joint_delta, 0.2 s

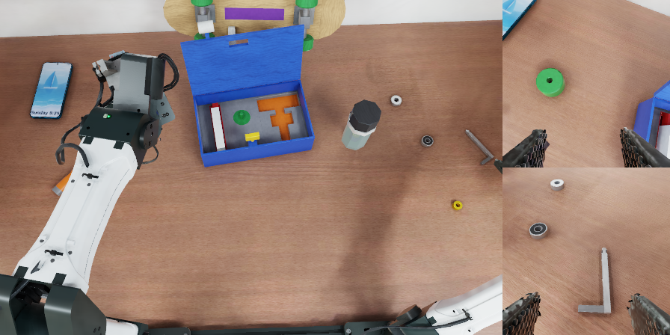R joints -58 130 92 -53 -62 -90, 346 -525 81, 75 47 -47, 53 -85 -1, 57. L joints -12 92 78 -40 -23 -30, 422 225 216, 62 26 -74, 41 -91 3, 49. Camera 23 20 891, 37 0 -93, -3 -100 -1

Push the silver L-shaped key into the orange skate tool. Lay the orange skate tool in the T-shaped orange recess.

R495521494526477490501 L542459431512504481497
